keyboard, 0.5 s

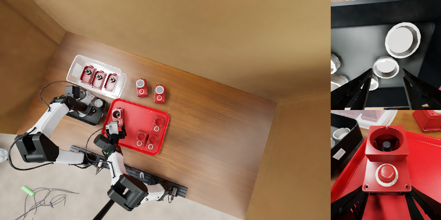R -313 920 -2, -3 70 72, 100 0 3, 67. L -504 914 105, 0 100 -3, 91 -1 -40, 62. Camera 944, 0 99 11, 100 0 0

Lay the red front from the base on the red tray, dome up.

R> x41 L> d34 r76 s3 i1 q3 l1 x1
